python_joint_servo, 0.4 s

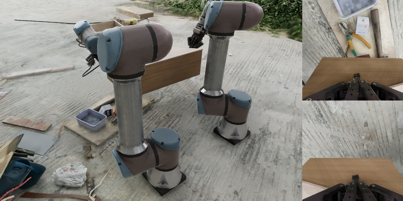R joints 46 -84 92 -78 -68 -133, 481 -381 284, 4 49 -87, -100 8 0, 0. L joints 80 -86 101 -108 -118 83, 514 151 278, -4 -49 -87, 100 -7 0, 0. Camera -504 709 845, 66 -52 -54, -61 -79 1
right.servo_j([0.804, -1.467, 1.604, -1.370, -1.193, -2.317])
right.gripper.move(0.000)
left.servo_j([1.391, -1.501, 1.761, -1.891, -2.068, 1.455])
left.gripper.move(0.000)

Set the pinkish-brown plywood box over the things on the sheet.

right.servo_j([0.880, -1.454, 1.591, -1.376, -1.176, -2.292])
left.servo_j([1.450, -1.525, 1.782, -1.880, -2.080, 1.476])
left.gripper.move(0.001)
